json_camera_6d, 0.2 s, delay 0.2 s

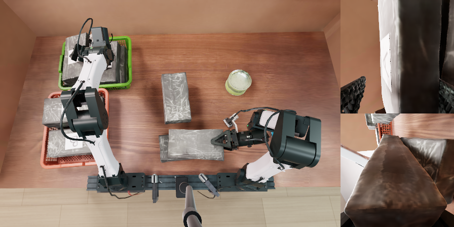R 178 119 804, -95 19 26, 30 30 90, 50. L -383 -232 873, -77 -7 63, 60 22 77, 88. Camera 913, -2 -31 -95
{"right": {"position": [0.178, 0.119, 0.804], "rotation": [-0.094, -0.936, 0.340, 0.304, 0.298, 0.905], "gripper": 0.050}, "left": {"position": [-0.383, -0.232, 0.873], "rotation": [0.196, -0.972, 0.128, 0.603, 0.222, 0.766], "gripper": 0.088}}

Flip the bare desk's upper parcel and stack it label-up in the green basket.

{"right": {"position": [0.173, 0.105, 0.763], "rotation": [-0.120, -0.946, 0.302, 0.324, 0.250, 0.912], "gripper": 0.005}, "left": {"position": [-0.359, -0.241, 0.848], "rotation": [0.190, -0.975, 0.115, 0.634, 0.211, 0.744], "gripper": 0.088}}
